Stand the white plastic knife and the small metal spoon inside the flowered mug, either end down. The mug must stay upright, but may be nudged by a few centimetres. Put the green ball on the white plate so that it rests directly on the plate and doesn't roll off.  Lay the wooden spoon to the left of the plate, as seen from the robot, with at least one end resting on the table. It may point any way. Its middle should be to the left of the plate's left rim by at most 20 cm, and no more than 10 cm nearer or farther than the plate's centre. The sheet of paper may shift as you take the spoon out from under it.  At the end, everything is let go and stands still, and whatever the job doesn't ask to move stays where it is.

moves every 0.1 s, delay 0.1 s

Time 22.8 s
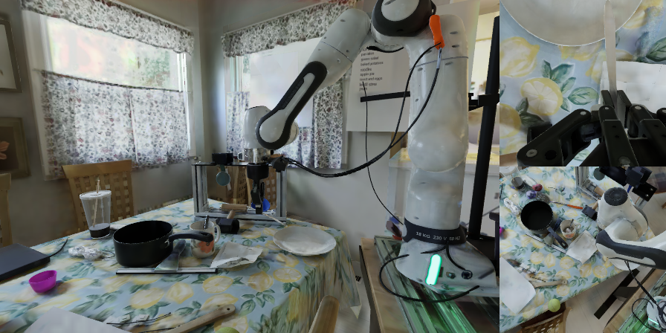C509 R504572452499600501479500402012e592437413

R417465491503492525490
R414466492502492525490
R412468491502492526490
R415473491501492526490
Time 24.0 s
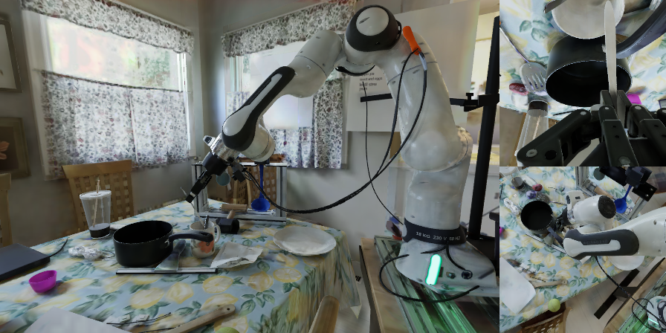C509 R449559441437578497504499400012e578448428

R511549500500497513490
R508539501500498509490
R505530502501500506490
R501514503501501505490
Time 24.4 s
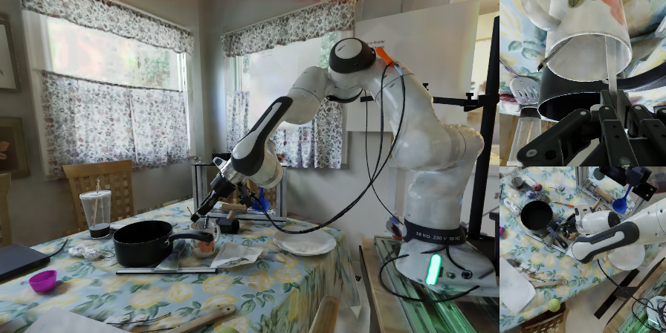C509 R452575440431572494507498400012e576461447

R499501503502501504490
R498493505503501503490
R499490506503501503490
R499490506503501503490
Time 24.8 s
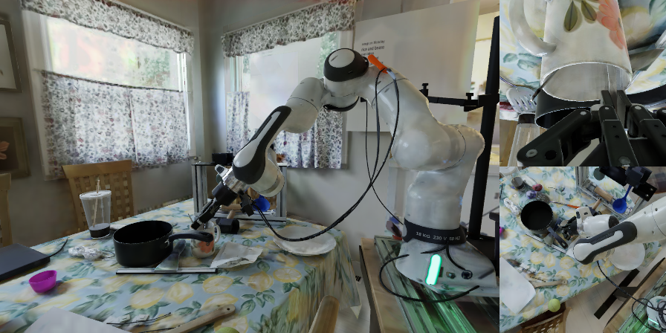C509 R452579439430571493507497400012e574466451

R500491505503501502490
R502493504
R503496503
R504498503
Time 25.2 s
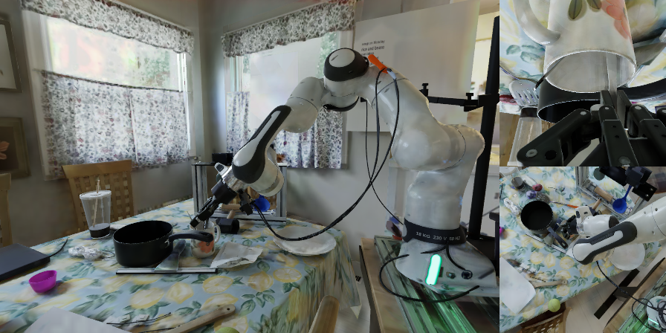C509 R451578440429570494507499400012e574466451

R504499501
R504500500
R504500499
R503500499
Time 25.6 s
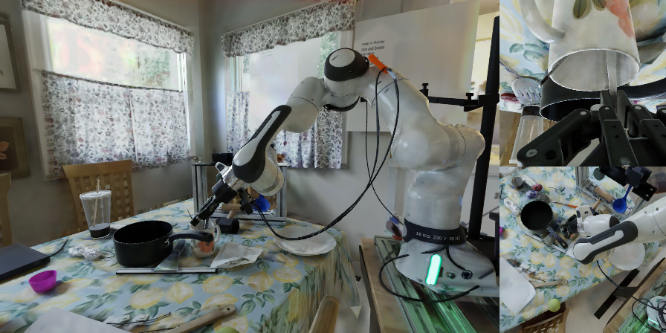C509 R451577441428570495507500400012e575466451

R503499500
R502499500
hold
hold
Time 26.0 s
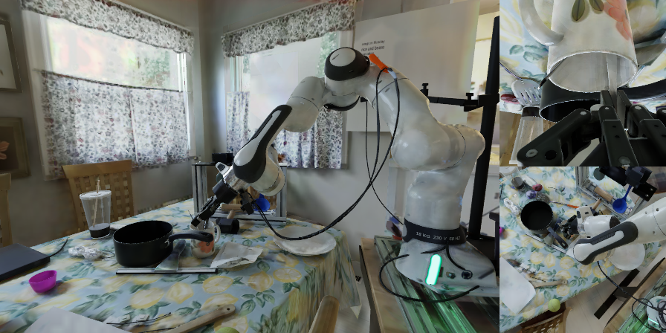C509 R452577441429570495507500400012e575465451

hold
hold
hold
hold
R499501500500500500517
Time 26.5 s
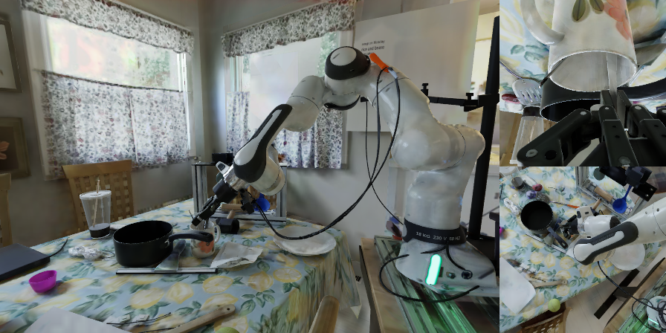C509 R452577441429570495506500400012e575465451

R499501500500499500517
R499501500500499500517
R499501500500499500509
hold
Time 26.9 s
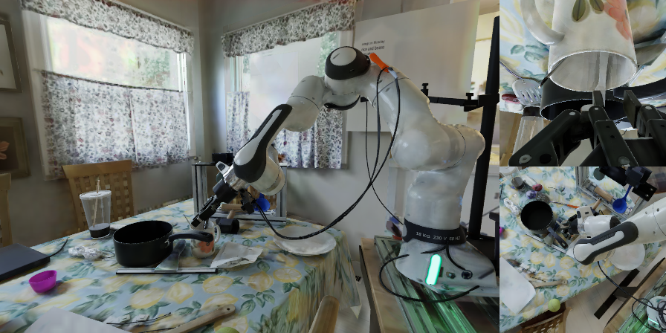C509 R452577441429570495506500400028e575465451

hold
hold
hold
hold
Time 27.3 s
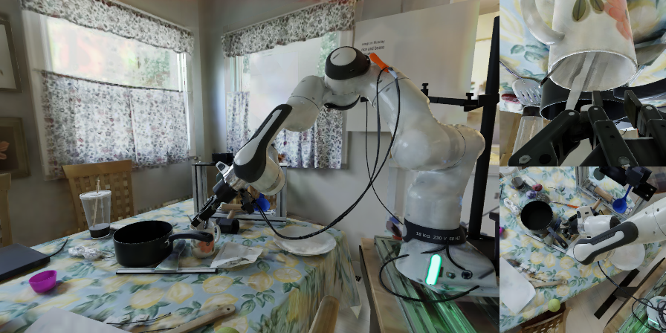C509 R452577441429570495507500400029e575464450

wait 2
R509492495499500498500
R519484490499501496500
R529478474500503491540
R537474460500506486540
R537475450501507483540
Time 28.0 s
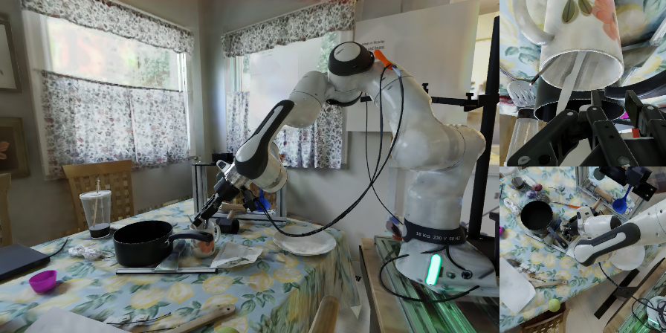C509 R455576437432573493508499400035e576460446

R533476449503508483540
R524476466503508489540
R519477474502508492532
R519483477501508492523
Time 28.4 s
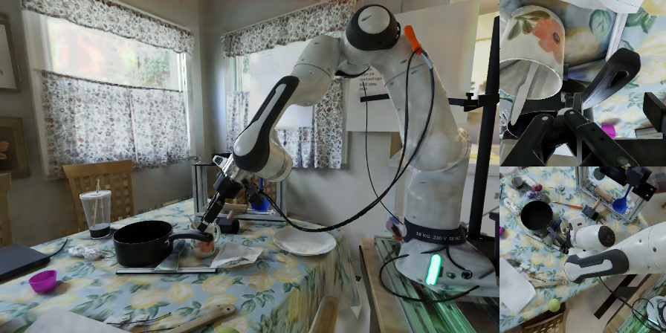C509 R462572422444583496506499400069e576446422

R519493477500507491515
R516495480499506493506
R515496473499506493500
R518499466499506491500
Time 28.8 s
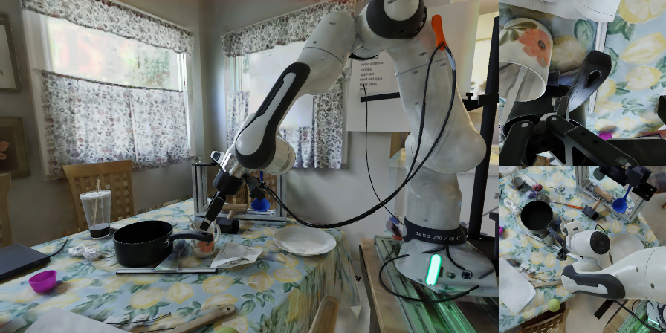C509 R465570416450587499502500400088e578442406

R516501472499505492500
R519502464499505491500
R522506450499506487500
R525510436500508483500
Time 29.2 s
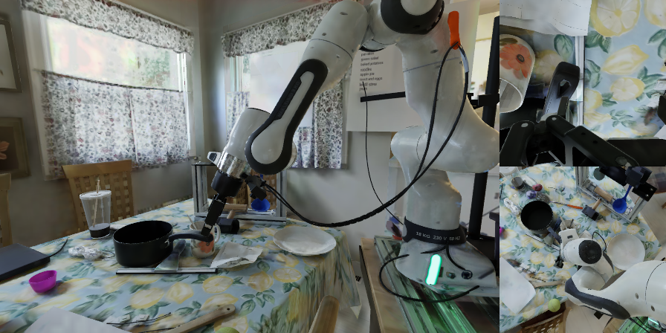C509 R469570406459591500500500400088e581440398

R525513423500509480500
R522513418500510479500
R519514417500510479500
R517516418500510479500
